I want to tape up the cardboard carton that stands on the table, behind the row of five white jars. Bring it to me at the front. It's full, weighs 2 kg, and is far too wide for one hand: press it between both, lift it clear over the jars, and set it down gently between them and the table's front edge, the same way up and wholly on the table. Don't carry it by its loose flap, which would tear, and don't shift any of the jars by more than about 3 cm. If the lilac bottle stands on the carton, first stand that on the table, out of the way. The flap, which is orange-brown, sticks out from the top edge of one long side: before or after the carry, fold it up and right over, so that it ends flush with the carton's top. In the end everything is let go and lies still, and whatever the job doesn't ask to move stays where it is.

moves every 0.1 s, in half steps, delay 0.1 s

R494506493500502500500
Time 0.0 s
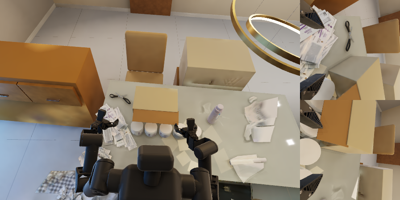C556 R570797398492557582599499511108e588791279 L439800411532559575592500461108e418789292

R491514485500506500500
R476532476502510501500
R467548470502512501500e501498433
R459564480499512502500e505496445
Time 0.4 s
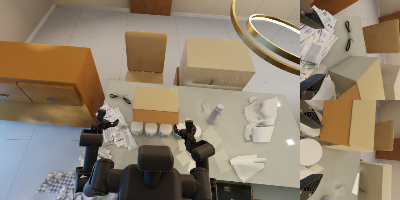C556 R568800396497555583600499504108e586792275 L439800411532559575592500461108e418789292

R465574495499512502500
R465560524499510502500
R471548542497508501500
R479506558501506503500
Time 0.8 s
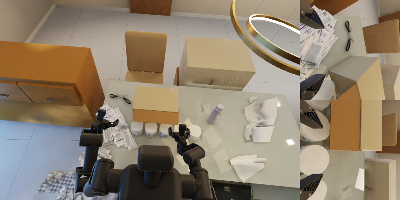C556 R563812398505555583600499495108e584792270 L439800411532559575592500461108e418789292

R487480560e493502569
R493448550e501498572
R503430538501502498500
R505414528
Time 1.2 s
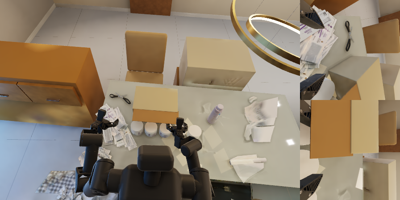C556 R560808407506556583600500493108e581793283 L439800411532559575592500461108e418789292

R501408522e493490565
R504410526e500484570
R510416533
R508426545
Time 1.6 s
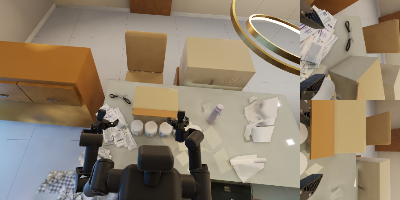C556 R560792411506556583600499493108e579791297 L439800411532559575592500461108e418789292

R505434557e498470580
R507450569e525462572
R512464577 Le490494498
R507488578 Le490494498
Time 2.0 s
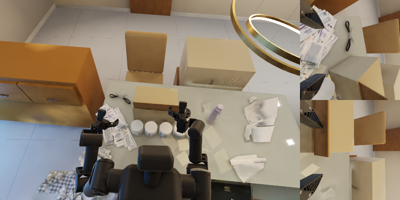C556 R561781422506555583600500492108e578785311 L439800411532558575592500461108e418788292

R506502579 L496502500
R505526572e550464526
R506538566e547470518
R509556550 L508496506499498497500
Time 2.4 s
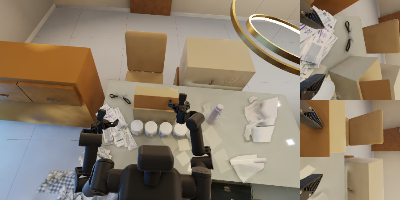C556 R562783438506554584600501492108e584778319 L438800412531558575592500461108e417788292

R503558538 L514492513497498497500
R501552522 L538476539492496492500
R501544512 L555466559490492489500
R500536504 L573450576489490484500
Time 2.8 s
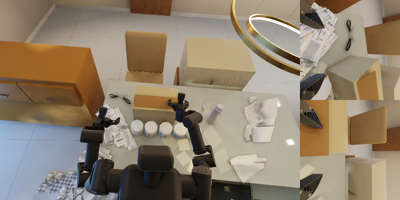C556 R563792445506554584600500492108e587776320 L442799416531562573594494465108e419788300

R501536498 L580446581488488484500
R499528497e515500491 L575448588482484481500e485428633
R501524498e516498494 L588436602479482478500e522426652
R502520495 L599442612477480477500e552428650
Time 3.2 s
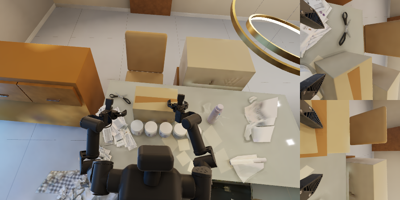C556 R563796446506553584600501492108e588777319 L454796427532564570595485471108e422782318

R502516495 L605456614477482477500e567430635
R502498495 L603478604478486480500e566434608
R502478495496500500500 L589496585485492485500
R498470504491498511500 L568506569488492488500
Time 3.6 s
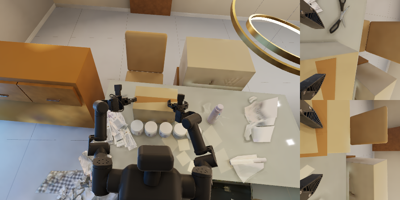C556 R563796446506555583600501492108e589776320 L472791447533569565594468485108e432771340

R493464516488496521500 L565506561490492489500
R496478524484498530500 L544502544492494492500e510460533
R492494527479498537500 L526498525495498496500e491470520
R492500527477496538500e505446548 L500502511
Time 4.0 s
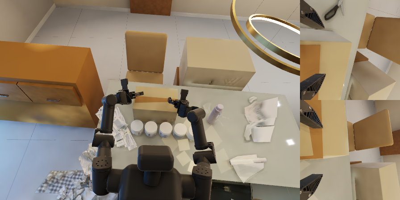C556 R561792448494564577598517494108e587770326 L484792458536570562592461492108e439763348

R494498528479496537500e510440546
R505498524485500524500
R501498513489500515500
R495496507496498509500 Le482494501
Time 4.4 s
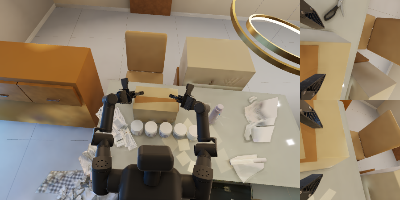C556 R560793452477570567593537493108e588762334 L484793459535571561592461492108e438762349

R498496504 Le483494499
L495502502
hold
hold
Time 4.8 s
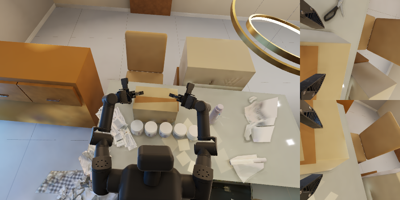C556 R559792453475570566592539493108e587760335 L484793459535571561592461493108e436761349

hold
hold
hold
hold
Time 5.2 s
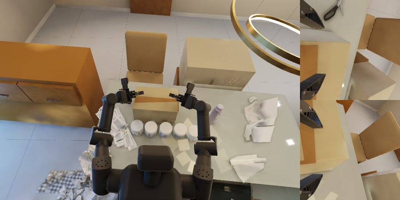C556 R559792453475570567592539493108e587760335 L484792459535571561592461492108e436761349

hold
Le472490499
Le445476500
L494506499e438464501
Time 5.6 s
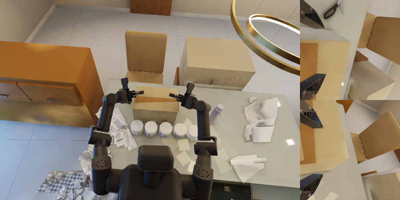C556 R559792453475570567592539493108e588760335 L484791459536570562591460492108e433759349

L497506497e440456502
L488504501e437446503
L475502507e435434504
L474506504498494499500e436424502
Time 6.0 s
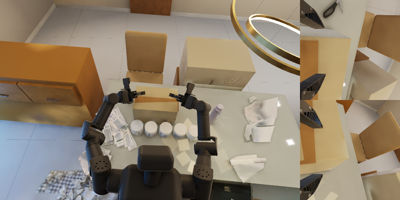C556 R559792453475570567592539493108e588760335 L487791459536570561592462490108e425752350

L478510501496494498500e437412505
L471514500496492498500e437396505
L462518501495490498500e438378506
L453524501495488498500e440362506
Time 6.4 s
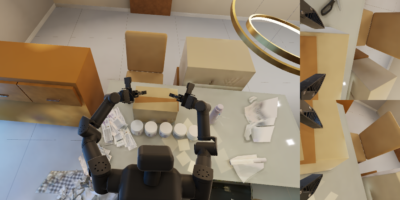C556 R559792453475570567592539493108e588760335 L490789459538569561592462486108e421746352

L445528502495486498500e444372504
L433532503493484497500e447386501
L421536505492480499500e449398497
L414540508492478499500e452412494
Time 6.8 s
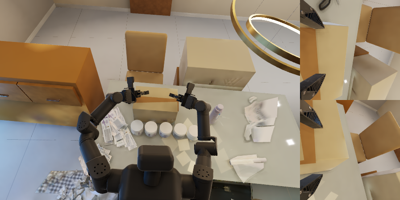C556 R559792453475570567592539493108e588760335 L495787458540568561591462482108e420739353

L408540510490478498500e456426491
L404540510490478498500e458440490
L403538512492476499500
L407536512493476497500
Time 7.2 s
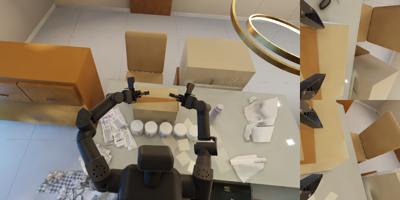C556 R559792453475570567592539493108e588760335 L495788458540569561591463482108e418733354

L422534509491480496500e470472489
L432534505491482496500e475472491
L425528511493480497500
L423530510492480494500
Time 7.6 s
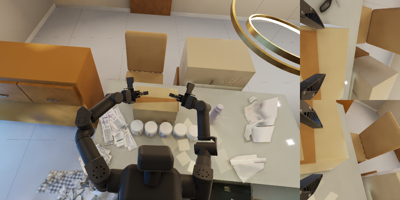C556 R559792453475570567592539493108e588760335 L493788458539569561592464483108e417730354

L423532510492480494500
L447526505493484497500
L473522497495492498500
L482516496
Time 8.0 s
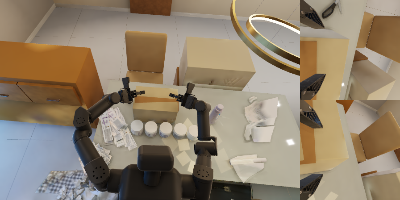C556 R559792453475570567592539493108e588760335 L486791459536570562592461490108e415729353

L487512499
L494506499
L496504500
hold
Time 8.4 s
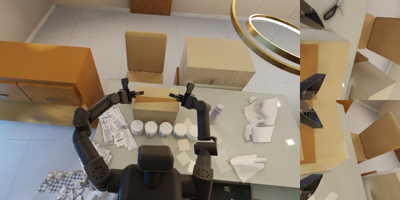C556 R559792453475570567592539493108e588760335 L484792459536570562592461492108e414729352

Re526486496
Re551472494
R507508499e560460494
R503508497e559452495
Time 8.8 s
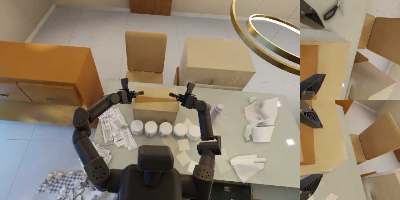C556 R558792453474570567591541494108e593757335 L484792459536570562592461492108e414729352

R513506499e562442494
R524504500e562432494
R524504500497506501500e561422496
R521510496497506503500e561406496
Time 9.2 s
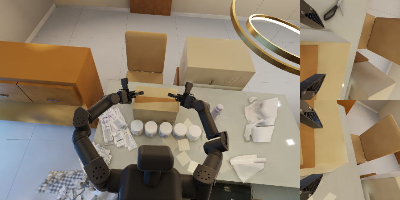C556 R556791453474570567592538496108e600750335 L484792459536570562592461492108e414729352

R528514497497508503500e562390499
R537518495495510502500e560372498
R546524494495512502500e557366499
R555528494494514504500e553378495
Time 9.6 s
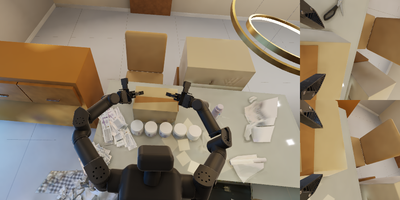C556 R552789454472569567592538500108e602743336 L484792459536570562592461492108e414729352

R567532492492516503500e552390492
R578536493492518503500e548404491
R586538494492520503500e545416487
R590538494492522503500e541430486
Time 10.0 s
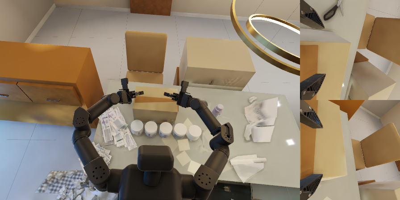C556 R548788453470568566592538503108e604737337 L484792459536570562592461492108e414729352

R592538495492522503500
R592536495492522503500
R579534495491520505500e531460485
R566530494493518506500e525460489
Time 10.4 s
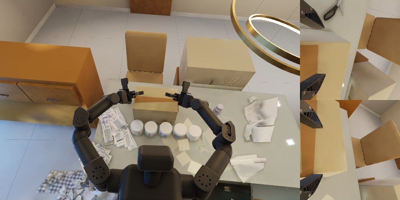C556 R551789453471569566593537502108e606733337 L484792459536570562592461492108e414729352

R573528497494520504500
R578530497493520506500
R576530496493520506500
R552522497494514504500
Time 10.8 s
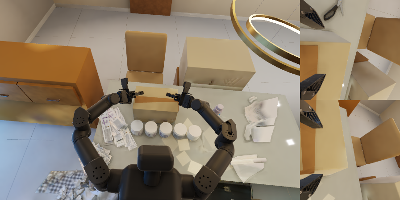C556 R553790453472570566593537499108e607730336 L484792459536570562592461492108e414729352

R541520496496514505500
R541518496496514505500
R530522491495508502500
R518516495496504500500
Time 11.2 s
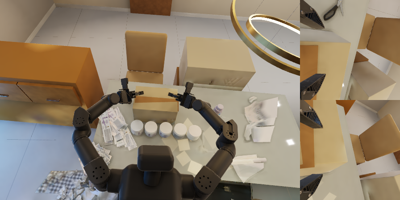C556 R557791453474570567592539495108e608729336 L484792459536570562592461492108e414729352

R512508499
R509504500
R504504500
hold
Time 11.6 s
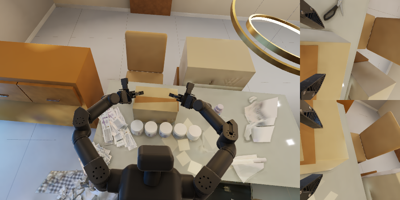C556 R559792453475571566592539493108e609729335 L484792459536570562592461492108e414729352

hold
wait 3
R494506499 L507506499
R487512499 L512512499
R475524498 L523524493
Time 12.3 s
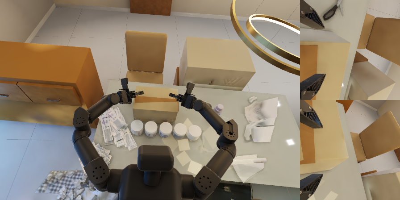C556 R559792453475570567592539493108e608729336 L484793459536570562591460492108e414729353

R465536495 L530532491
R457538494 L537534490
R457534494499498502500 L540530489
R459520495 L537518490
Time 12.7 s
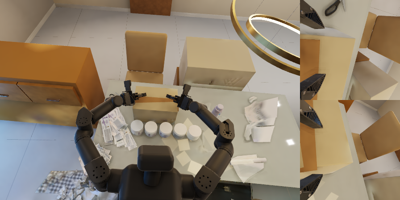C556 R553798453475570567592539493108e606732337 L490798458536570562591460492108e417732354

R461510494499496502500 L533508490500504500500
R461502494501494503500 L536500488500508496500
R453498492500492504500 L547496483501510494500
R441494489499488506500 L556492481499510493500
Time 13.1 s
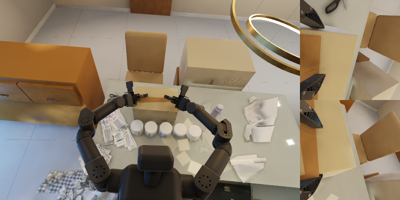C556 R550799453476570567592539493108e604733338 L492799458535570562592461492109e419733354

R431492487500486509500 L567490477499512493500
R425486487502486510500 L573484473500514491500
R417480485501484512500 L580478472500516489500
R412472485501484512500 L584470474500516489500
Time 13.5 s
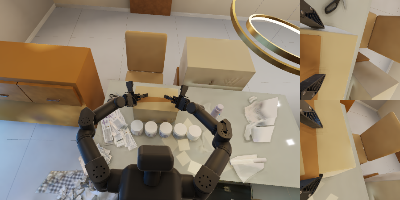C556 R550799454476570567592539493108e604733338 L492799458534570563592461493109e419733354

R410464486501484512500 L586462473501516487500
R409452488503484512500 L588452473501516487500
R408440490505484513500 L589440476501518487500
R409424493505484513500 L588422478504518486500
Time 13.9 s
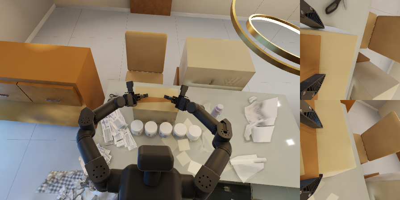C556 R550799453476571567592538493108e604732338 L492799458534571562592462492109e419732354

R407410492505484513500 L585408481505514485500
R407398492505484513500 L583398480504514486500
R410392491505484513500 L584392478504516486500
R410386491508484512500 L583388475504516486500
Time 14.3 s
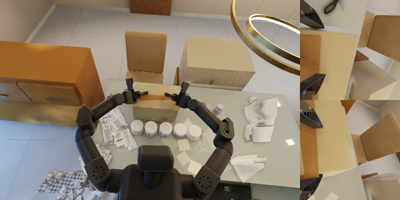C556 R550790453476571566592538493108e605729338 L492790458534571562592462492109e418729354

R413384490508484512500 L581386475504514486500
R413390479505484513500 L580392468503516488500
R415394469503484512500 L578396458501516487500
R414408451503484512500 L573410438501516487500
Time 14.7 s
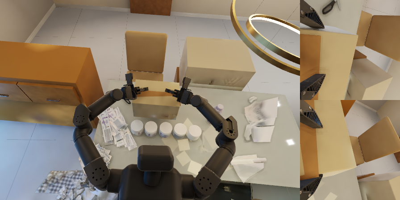C556 R550777452476571566592538493108e607724337 L492777457534571562592462492109e416724354

R415420436503482512500 L568422425501516487500
R417438420501482512500 L565440408499516488500
R420446410500484511500 L562448399498518490500
R423454402500484511500 L558456392498518490500
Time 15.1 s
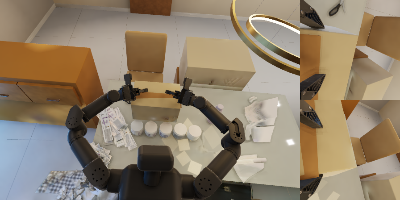C556 R549770441475572564592538492108e613721332 L491770446534572560592462493109e409721349

R424462399500482511500 L556462389496516489500
R428470396500482511500 L555468386496516489500
R431472395498484510500 L550472387496518489500
R431474393497484512500 L548472386496518489500
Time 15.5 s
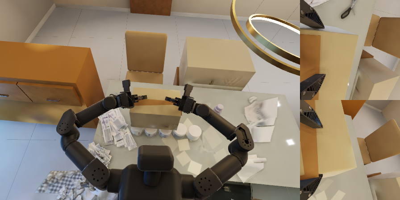C556 R548769424474575561592538492108e621722324 L490769429535575556592462494109e400721342

R432474396498484510500 L545474389498516490500
R437476396498486510500 L546476387498516490500
R439476395498486510500 L541478387495516491500
R441478395498484510500 L541480387495516491500
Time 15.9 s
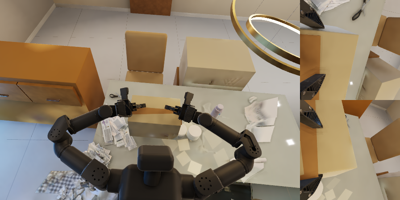C556 R546769406473577557592539490108e627722315 L488769411536577553592461494109e392722334

R443478396499484508500 L539480388497514492500
R447480398499486508500 L538482390497514492500
R448482400499486508500 L536484394495516491500
R450484406499486508500 L534486399495516491500
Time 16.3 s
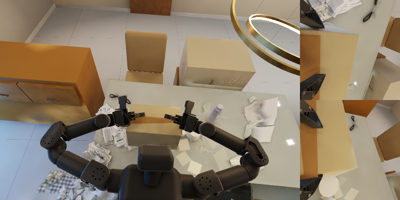C556 R545769388472580554591539489108e632721306 L486769393536580548592461495109e386722326

R451486408499486508500 L532486403497514492500
R453488414499486508500 L532488407499512493500
R454490416499488508500 L532490409497512492500
R456494421500488509500 L531496415497514492500
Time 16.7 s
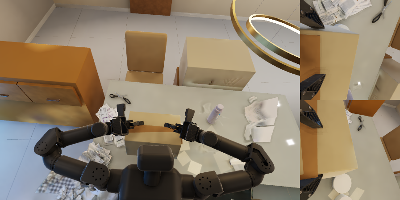C556 R543770373471582550591539489108e635721299 L485770378537581545592461496109e382721318

R456500426501488507500 L531500420499514493500
R456508437501488507500 L531510430499512493500
R456518441499488508500 L531518435497512492500
R458528451499488508500 L533528445498512490500
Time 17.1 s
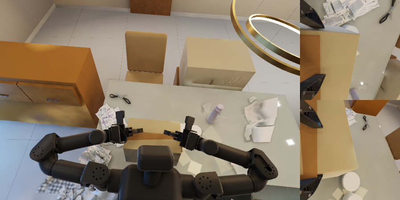C556 R542773362471582549591539488108e636721293 L484773367537583543592461495109e380722312

R458532462500488509500 L535532454500512491500
R456540470502488510500 L538538464500512491500
R457544474502488510500 L540542469500512491500
R456544476500488511500 L542544470499512488500
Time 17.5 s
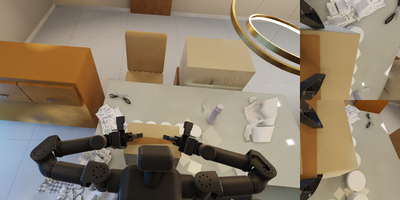C556 R542783359471583548592539489108e636723291 L484783364537583542592462495109e379724310

R455542478500488511500 L541542472499512488500
R453534482501488512500 L540534474499512488500
R453526482501488512500 L542526475498512490500
R454514484501490512500 L541514477500510491500
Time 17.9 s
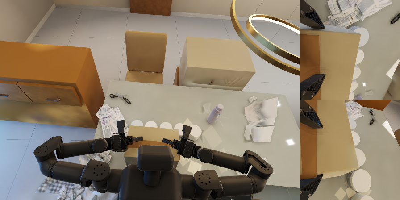C556 R542794358471583548591539489108e636727291 L484794363537583541592461495109e379727310

R456508485502490510500 L540506478500510489500
R458502486502490510500 L538502479500510489500
R460500487502490510500 L536502483502510490500
R469500491501492507500 L528500486501508492500
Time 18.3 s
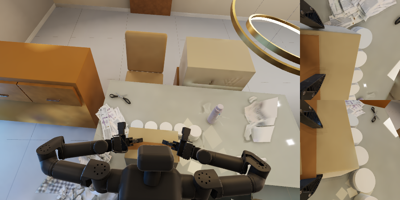C556 R542799357471583547591539488108e636729292 L484799363537583541592461495109e380729311

R476500494502494505500 L521502487500506496500
R490496493501496503500 L508498492501504498500
R503496493499498502500 L492498494498502499500
R526484492 L470486498
